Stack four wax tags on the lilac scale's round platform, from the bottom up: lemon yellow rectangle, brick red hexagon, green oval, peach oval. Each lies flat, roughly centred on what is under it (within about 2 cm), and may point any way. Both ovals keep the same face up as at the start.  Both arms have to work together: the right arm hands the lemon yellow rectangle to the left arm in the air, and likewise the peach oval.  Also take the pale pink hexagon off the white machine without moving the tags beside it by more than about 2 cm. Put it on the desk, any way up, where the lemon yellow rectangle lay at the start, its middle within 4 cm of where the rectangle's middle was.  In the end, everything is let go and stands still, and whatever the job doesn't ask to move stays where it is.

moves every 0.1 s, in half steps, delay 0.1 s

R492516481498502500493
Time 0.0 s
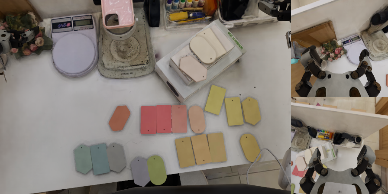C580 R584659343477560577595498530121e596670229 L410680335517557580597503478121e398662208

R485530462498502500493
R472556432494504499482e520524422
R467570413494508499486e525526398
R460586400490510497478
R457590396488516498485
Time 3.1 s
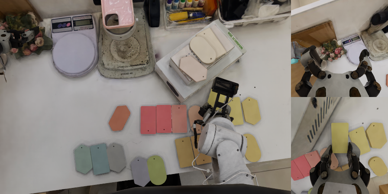C580 R556722281513585551597500476049e571679174 L410680335517557580597503478121e397662206

R479478461500446498490 L515502478500510500500
R479478459500444498490e567470466 L532504458500518498500
R477476463502444500490e566468472 L552508428500528498488
R477478463502446500490 L568512408500538498488
R476478465500444498490 L580516397500544500484
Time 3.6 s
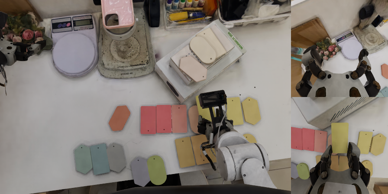C580 R548717271485585551596500527049e588673168 L420681322534556575591501458110e395661198

R472478466500444498490 L586518396500544500490
R469478474502444498490 L592518399498546498488
R467480478502444498490 L595520401498546498492
R461478489502444498490 L598520408500546500489
R456476496502444500490e549498575 L606524409498548498493
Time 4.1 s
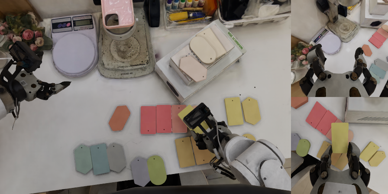C580 R538712264462585537569500572049e601668175 L444685297563555555566501425092e392658187

R449476506502444500490e542504596 L610524413498548498490
R448478512502444496490 L609524417500548500493e486488512
R441474521504444499490 L615524424500548498492e486490530
R434472524504444501490e503506633 L616526426498548500495
R436472528502448498490e499496637 L613524436498544498494
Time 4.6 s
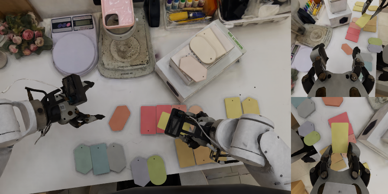C580 R522706264447584512525501597049e606670198 L473692276580555523528499404078e391657190

R444476529502450496490 L606520445500540498500e513514556
R454478526504464499490 L579516462500528498500e501500553
R465484520504476501490e495482574 L554512475500520500500
R483492510502488500490e508480545 L524508489500510500500
R501498508 L508502497
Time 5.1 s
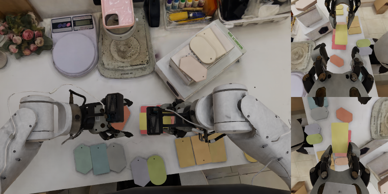C580 R512702268447585498496500600049e604669220 L491695267584554504505499400075e393660199

Le493494505
Le493494505
hold
hold
hold
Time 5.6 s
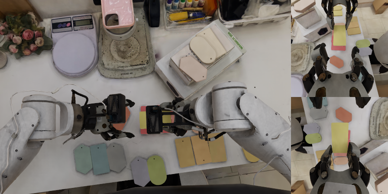C580 R512702269447585498495499600049e605667222 L491695267584554504505499400075e393660200

L512510502
L524518501500502498500
Re520476519 L536522499e507504523
Re525468523 L540526499e504500531
R504500502 L531522498
L524514499
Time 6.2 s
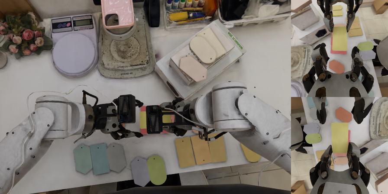C580 R512702269447585498496499600049e608664225 L498701268585553503504499400075e395660204

Re514480516 L512506502500502498460
Re518474518 L504502501500502498460e483480522
L502500500500500500460e477474523
L498500498500500502460
R500500500500500500521 L498500498500500502460
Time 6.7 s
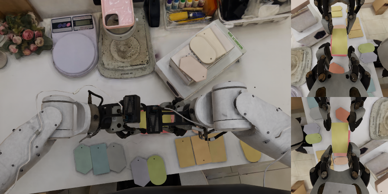C580 R512702269447585498496500600049e611660227 L500702268585552503504499400051e393658207

R502500500500500500521e510482513 L500500500500500500460
R522496503500500500517e528468506 L476496501e473470507
R544494504 L452492500e457454503
R562494504502514500500 L419492520502490502490
R570496503500528502500 L404488538500480500490
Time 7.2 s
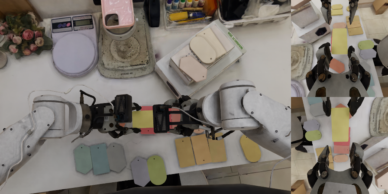C580 R519701270446584500500499600068e618653224 L491700269585552505506499400051e388652207

R573506499500538502500 L397494567500466502490
R569510499499546504500 L398502586500458502490
R567512494499548504500 L400506590500456500490
R567512492500548502500 L400508592500456500490
R560512491500542500500 L400510592500456500490
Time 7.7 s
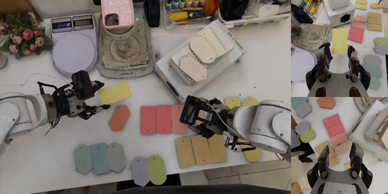C580 R537702272448582524541499591068e631636211 L465700290578552535541499409051e381644202

R552510490500538502500 L402512592500456500490
R537508491500528502500 L402514590500456500490
R528508489500516500500 L402516590500456500490
R511504491500508500500 L417528584498462500490
R501504492 L432536578500468500490
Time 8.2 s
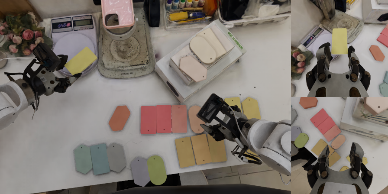C580 R547703271454581537561499579068e635622206 L441705313559553561572499431051e382646203

R497500494 L463536556500482498490
R497500496 L488536535
R497500496 L500522516
R497500496 L501508506
R497500496
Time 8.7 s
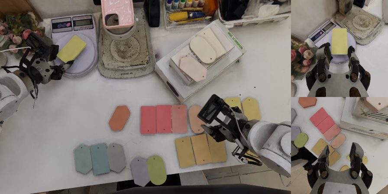C580 R546703271454581537561499579068e635622206 L435712321554553566578499437051e387651207

R496502498
R496502498
L504498499
hold
hold
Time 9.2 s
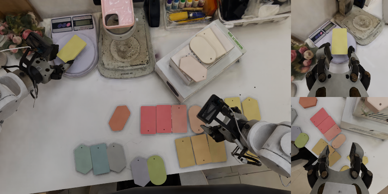C580 R546704271454581536561499579068e635622206 L436712321554552566577499437051e387651207

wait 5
L496512501495500505490
L492524503489500511490
L495526505491500507490
L499524504496500503490
L500518500498500502517
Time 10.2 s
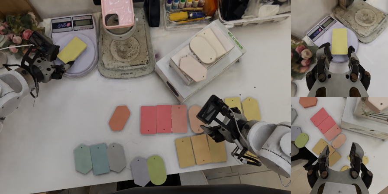C580 R546704271454581536561499579068e635622206 L435717322551559562578499437051e388651209

L500506500500500500517
L500474500500500500514
L500450498
L529452463495496507500
L560472423486492512500
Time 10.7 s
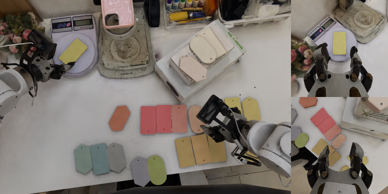C580 R546704271454581536561499579068e635622206 L435711320548562563580500440066e386650207

L592488393480492512500
L595492391480492514500
L601498390478492513500
L602500392478492513500
L610504397478492511500
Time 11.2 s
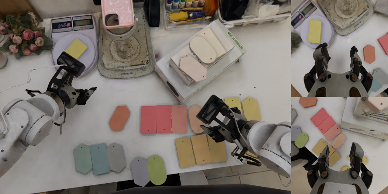C580 R546704271454581536561499579068e635622206 L457710293531579553586501449066e387651202

L613506402477492509500
L607518417479492507500
L595528432483494506500e569558527
L558540459490498503500
L526548483
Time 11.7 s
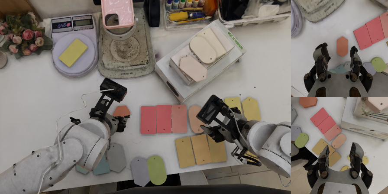C580 R546704271454581536561499579068e635622206 L478715275522588542589500455066e398662206

L502534496
L501514494
hold
hold
L496522501
L490544501
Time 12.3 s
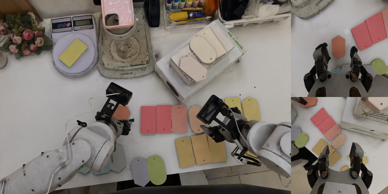C580 R546704271454581536561499579068e635622206 L480721274522588542589500455066e400664205

L488550497
L493544495
L498526498498498502460
L501512496498498502460
L500502500500500500460
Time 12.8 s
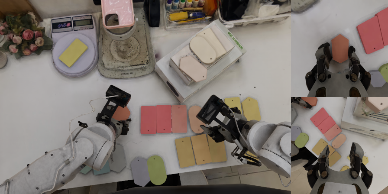C580 R546704271454581536561499579068e635622206 L478729274521589541590500456051e400665204

L500502500500500500460
L498476500500500500460
L498450502500500500460
L470438543500504500490
L444444578500508500490
